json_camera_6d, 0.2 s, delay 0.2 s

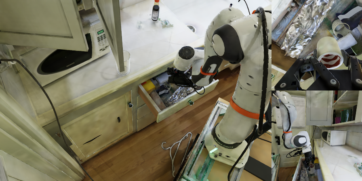R 254 -86 1320, 6 26 96, -98 -16 10, 54. Camera 1011, 0 -52 -85
{"arm": {"position": [0.254, -0.086, 1.320], "rotation": [-0.182, 0.952, -0.245, -0.982, -0.162, 0.100], "gripper": 0.054}}

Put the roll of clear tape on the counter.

{"arm": {"position": [0.253, -0.087, 1.320], "rotation": [-0.181, 0.954, -0.241, -0.982, -0.161, 0.101], "gripper": 0.014}}
